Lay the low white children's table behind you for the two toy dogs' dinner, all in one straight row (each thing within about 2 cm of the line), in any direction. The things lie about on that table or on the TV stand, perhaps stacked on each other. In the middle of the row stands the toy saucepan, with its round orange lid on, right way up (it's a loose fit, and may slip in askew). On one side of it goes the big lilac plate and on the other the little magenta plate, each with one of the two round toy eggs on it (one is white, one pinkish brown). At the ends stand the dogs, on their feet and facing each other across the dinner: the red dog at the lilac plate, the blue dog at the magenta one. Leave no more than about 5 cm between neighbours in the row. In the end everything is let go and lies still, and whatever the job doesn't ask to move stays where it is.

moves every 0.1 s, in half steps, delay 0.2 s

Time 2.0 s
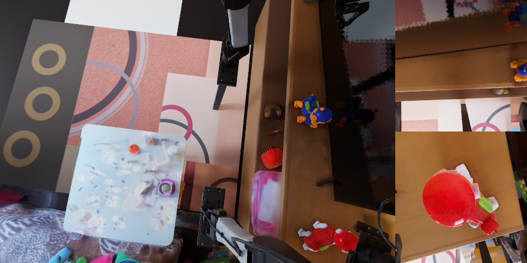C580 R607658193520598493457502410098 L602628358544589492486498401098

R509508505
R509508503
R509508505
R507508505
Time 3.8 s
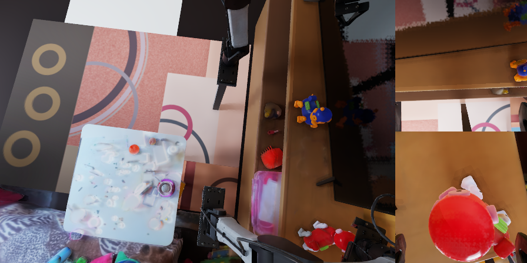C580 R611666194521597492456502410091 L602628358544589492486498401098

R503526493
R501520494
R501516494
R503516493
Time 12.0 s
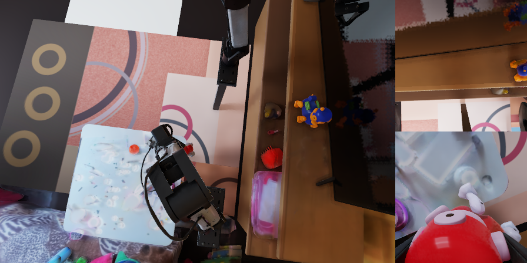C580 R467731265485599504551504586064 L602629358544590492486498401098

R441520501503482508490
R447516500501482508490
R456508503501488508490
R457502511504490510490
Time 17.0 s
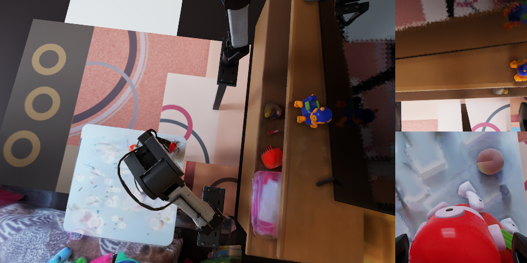C580 R451746267478597507536502593086 L602629358544590492486498401098

R504502497
R504502497
R504502497
R504502497
R504500497
R504500497
R502500498
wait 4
R497482505502500502500
R490462512505500505500
R487440518507500507500
R476416530512500512500
R478408528512500512500
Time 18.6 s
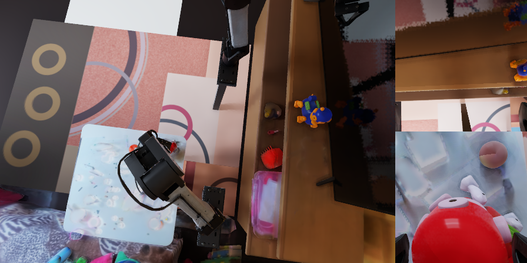C580 R453745265479598505536503593086 L602629358544590492486498401098

R490412514507500507500
R495432481500504502500
R491446457496506499500
R488462439493508495513
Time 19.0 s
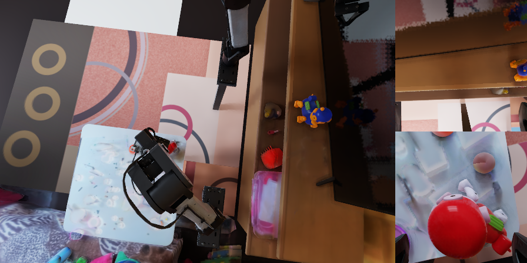C580 R452733265478597507536502593086 L602629358544590492486498401098

R490470433491512493513
R496484434493516491506
R500494435495518491500
R501496457497516494500
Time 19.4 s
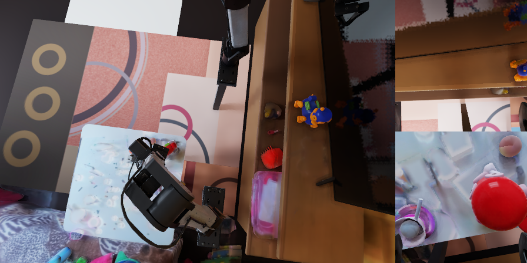C580 R452731252485599499537506593097 L602629358544590492486498401098

R506504459497516492500
R507514456496516490500
R506514463499514492500
R514530459498514490500
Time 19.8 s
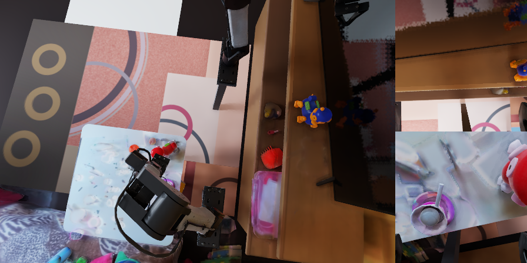C580 R453733242491600497542507591097 L602629358544590492486498401098

R519542454498514488500
R515534465498512490500
R517534467500512490500
R512536474503512493500
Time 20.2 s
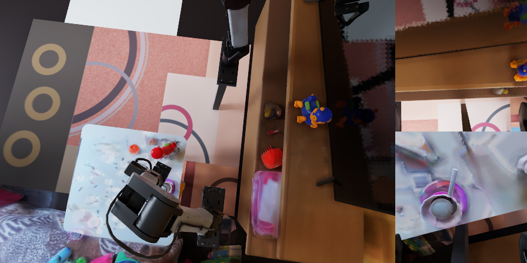C580 R456739233498600494545507589097 L602629358544590492486498401098

R514534475501510494500
R519530477501510494500
R512526484503510495500
R510524484504508497500
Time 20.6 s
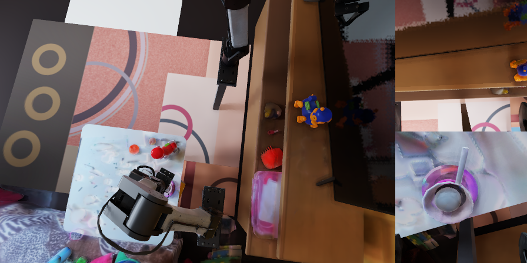C580 R459745228502600494549505587097 L602629358544590492486498401098

R510520488504508497500
R507516493504508497500
R502512498504506497500
R492510501505504503500
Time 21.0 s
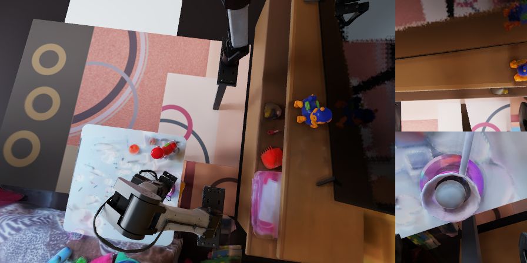C580 R461748225504600494551503586097 L602629358544590492486498401098

R483508505505504507500
R481508505505504507500
R482508503505504507500
R486506504505504505500
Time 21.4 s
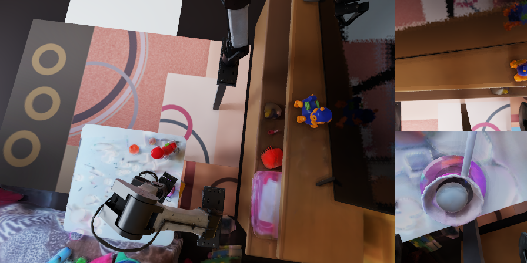C580 R460750225503600495552502586097 L602629358544590492486498401098

R490502504
R495502505
R495502505
R495502505
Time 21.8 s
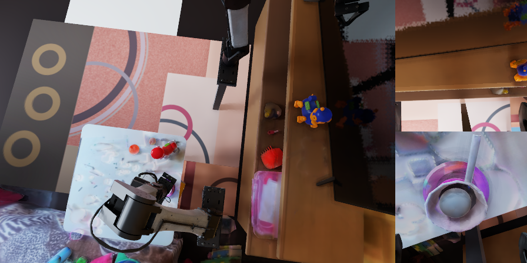C580 R459750225501600496552502585097 L602629358544590492486498401098

R495500505
R495500505
R494500503
R496500503
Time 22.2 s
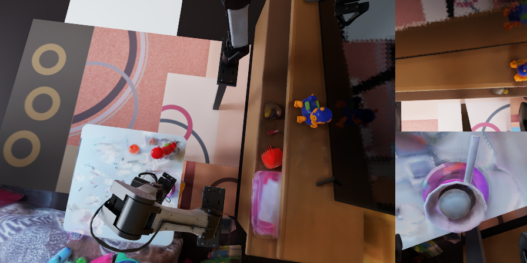C580 R459751225501600497553502585097 L602629358544590492486498401098

R496500503
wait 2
R511524492497500496495
R524546486496500490495
R524540486496500490494
R507530493499500496495
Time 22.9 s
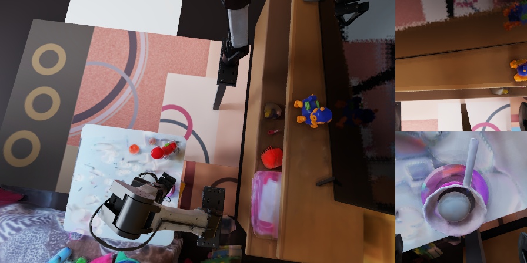C580 R461754224503600497553501585093 L602629358544590492486498401098

R482524503
R480526503501500504500
R486524502501500504500
R490520502
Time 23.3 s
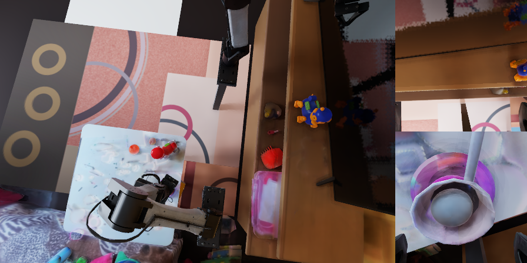C580 R461759223504600496553501585089 L602629358544590492486498401098

R490518502
R484514504501500506500
R479508507501500508500
R484504504
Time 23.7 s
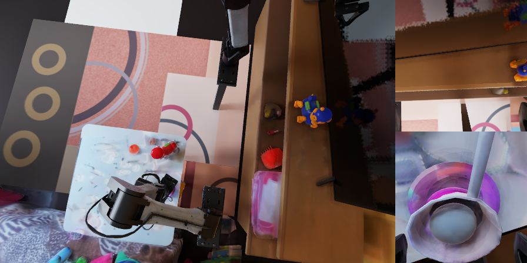C580 R460763224503600497553501585089 L602629358544590492486498401098

R490502502
R494502501
R496500501
R496500501
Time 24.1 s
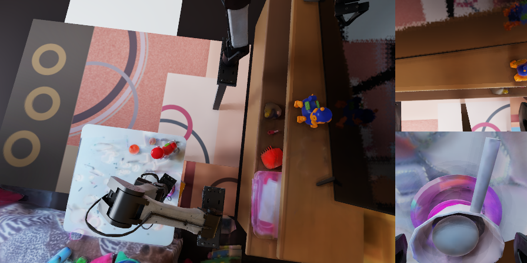C580 R458763224501600498553501585089 L602629358544590492486498401098

R496500501
R496500501500500500495
R498500500500500500495
R500500500500500500490
R502500498500500500490
R502500498500500500490
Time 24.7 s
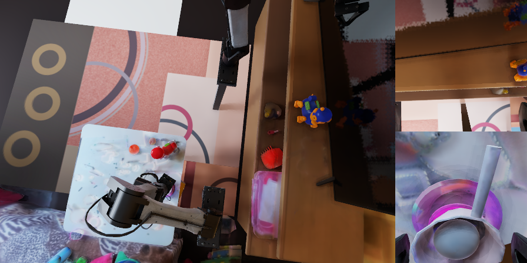C580 R458763225500600498553502585081 L602629358544590492486498401098

R504500497500500500490
R504500497500500500490
R504500497500500498490
R504500497500500498490
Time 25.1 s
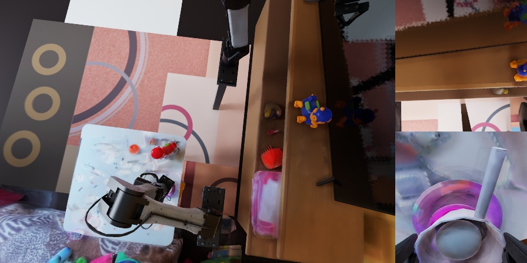C580 R457763225500600498553502585068 L602629358544590492486498401098

R504500497500500498495
R504500497500500498495
R504494497500500498495
R504486499500500498505
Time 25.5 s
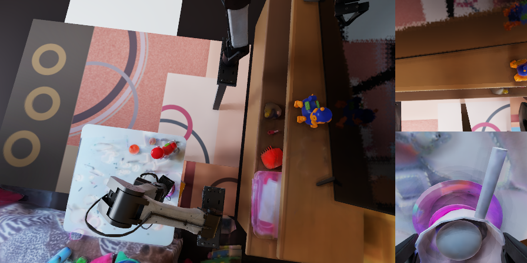C580 R457763225500600498553502585068 L602629358544590492486498401098

R502474500
R496460503
R485462506
R475472510504500510500
R477482510501500508500
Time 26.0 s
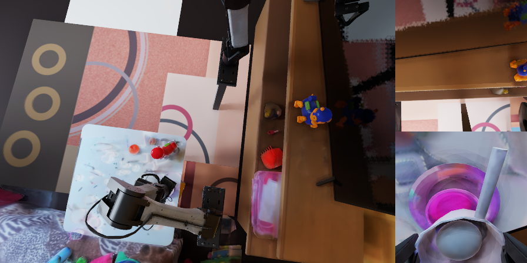C580 R460760223503600497553501585068 L602629358544590492486498401098

R483486507
R481486507501500506500
R483486509503500506500
R485488508
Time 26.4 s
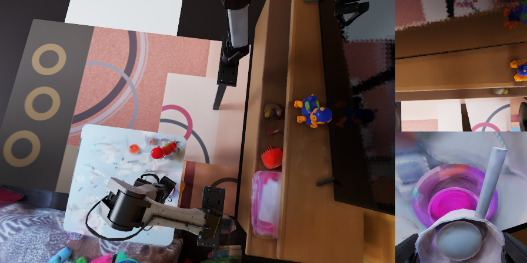C580 R460760224502600497553501585068 L602629358544590492486498401098

R491492505
R496496503
hold
hold
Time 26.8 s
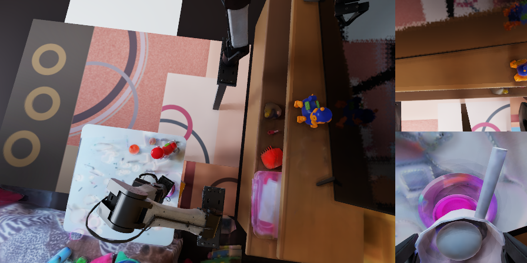C580 R457758224500600498553502585068 L602629358544590492486498401098

hold
R487502506500510498500
R472506515498518498500
R442510527500528502500
R424512534501536504500
R427516536500542500500
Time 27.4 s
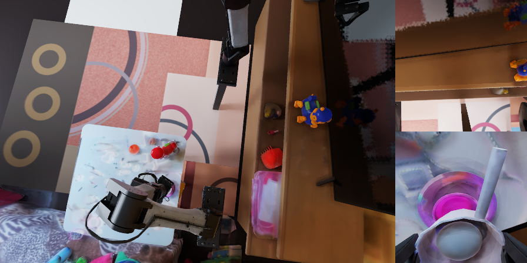C580 R454758226502600497557501582068 L602629358544590492486498401098

R437522534499546496500
R442528531499546496500
R444530531499546494500
R442532531499548494500
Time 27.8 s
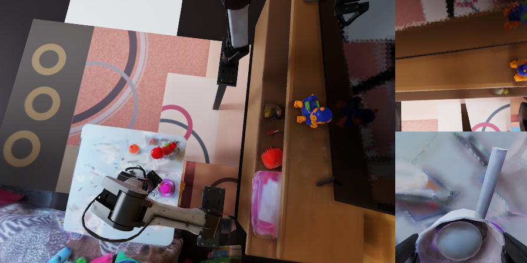C580 R440758232500600498572501569068 L602629358544590492486498401098

R438532532499548496500
R440534532499548496500
R442536531499548496500
R444540533499548496500
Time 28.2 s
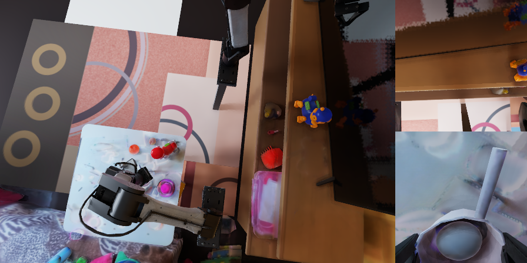C580 R429760237502600498585500552068 L602629358544590492486498401098

R446542533499548494500
R446542531499548494500
R448540528499544496500
R463536522500536498500
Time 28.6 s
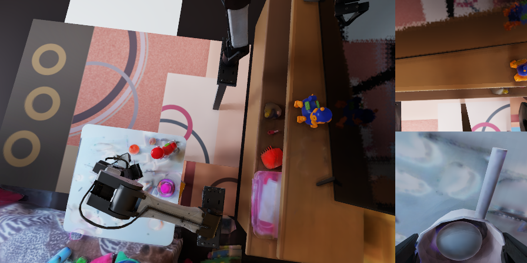C580 R418762243503600497595498532068 L602629358544590492486498401098

R473530518500528500500
R480528515500522500500
R482526513500516500500
R487528510500514500500
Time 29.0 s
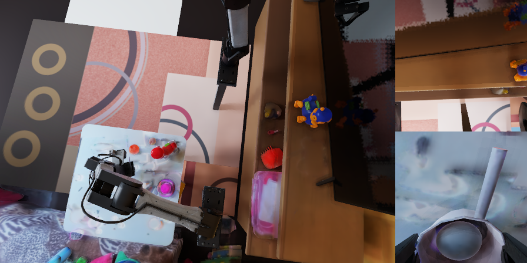C580 R410763246501600498598499518068 L602629358544590492486498401098

R495528509500512498500
R503536506498508498500
R507544503497506496500
R510546502
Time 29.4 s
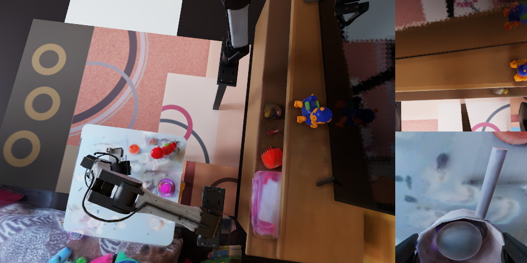C580 R406762248499600499599501514068 L602629358544590492486498401098

R507542503500504498500
R503536504
R505532503
R507530503
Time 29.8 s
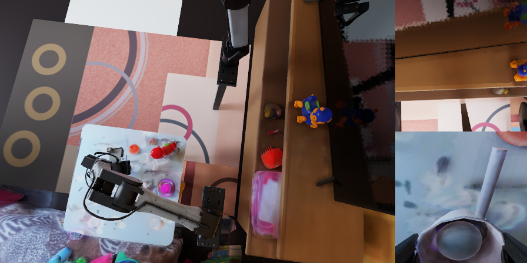C580 R405764248499600499599501513068 L602629358544590492486498401098

R510532502
R512532500
R512532500
R514526500
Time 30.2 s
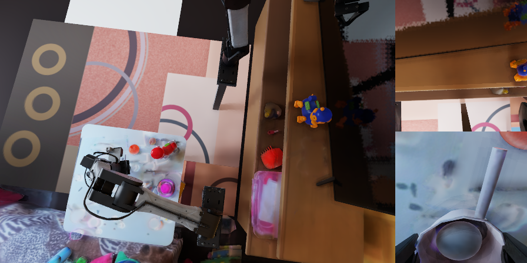C580 R404765248498600499599502513068 L602629358544590492486498401098

R509516503500502500519
R499504504500500502519
R496498503500500502511
hold
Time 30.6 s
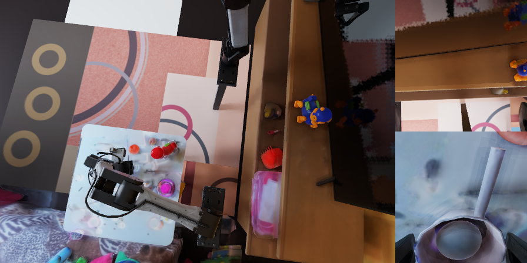C580 R407768248500600498599500512085 L602629358544590492486498401098

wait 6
R488478504501500504500
R481458507503500506500
R469424511504500512500
R458390517506500515500
R477390508506490515500
R507406495506480511500
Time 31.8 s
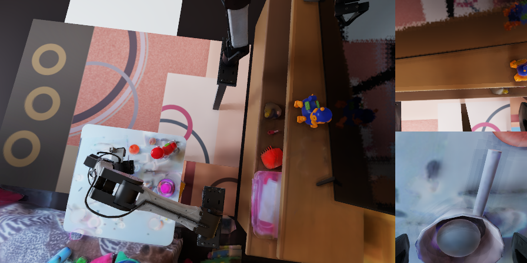C580 R406764249499600499599501512085 L602629358544590492486498401098

R549448476507468503513
R573478464506458499513
R558486473506464497506
R557482475506462499500
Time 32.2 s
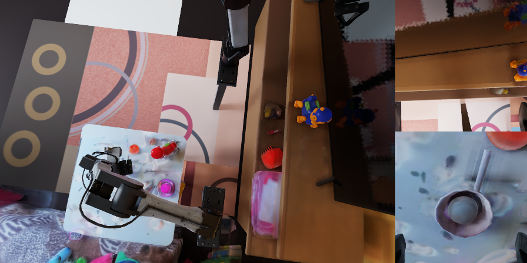C580 R410755247493600501597507521097 L602629358544590492486498401098

R549474476509458505500
R537470480509464503500
R545474477508460501500
R550478472510456502500
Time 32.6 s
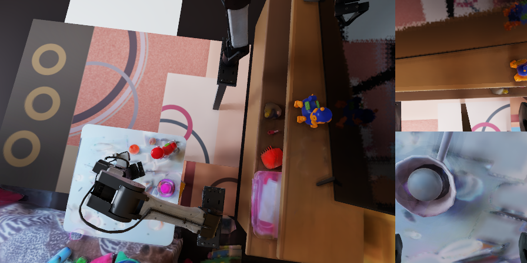C580 R421756242494600501593506537097 L602629358544590492486498401098

R541478475508462501500
R547480475508460501500
R549478474511456504500
R541478477508464501500
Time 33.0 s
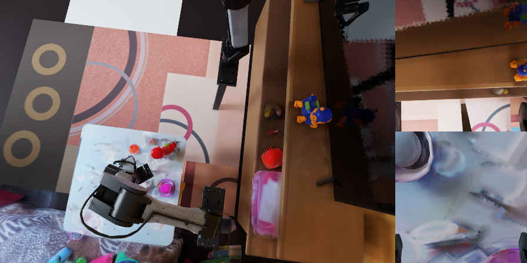C580 R429756238492600502586506551097 L602629358544590492486498401098

R549482474508460499500
R550482472509456503500
R545482475508464501500
R550486472508462499500
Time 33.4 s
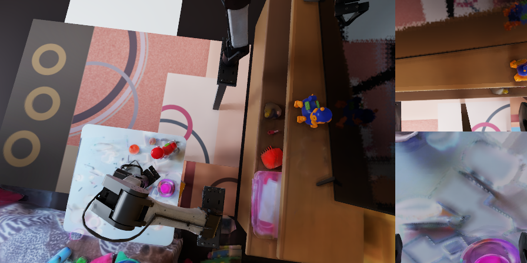C580 R439755234490599502576506565097 L602629358544590492486498401098

R551488474508460501500
R551488474506462499500
R547492476506466497500
R535492480506468499500
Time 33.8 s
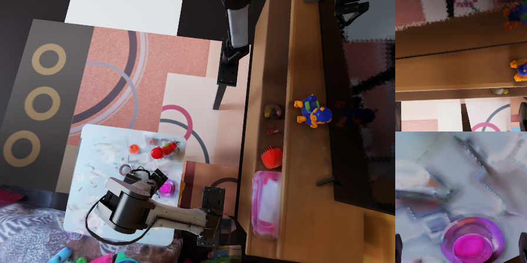C580 R448756229491600502564505576097 L602629358544590492486498401098

R533494481504472499500
R532496483504476497500
R528496485504480497500
R526498486502482498500
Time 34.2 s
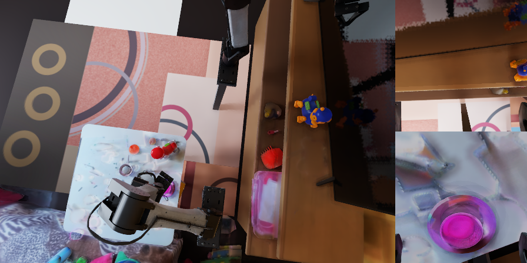C580 R453756227490599502555504583097 L602629358544590492486498401098

R526500486501484496500
R524500486501486496500
R524502484504482499500
R527504482504476501500
